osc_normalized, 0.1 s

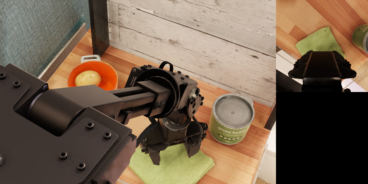R 258 -24 43, 3 0 -100, 67 -74 2, 43. Camera -21 -115 595, 52 28 -81, 47 -88 0

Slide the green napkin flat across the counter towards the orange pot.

[-0.003, 0.004, -0.032, -0.001, 0.018, 0.010, -0.76]
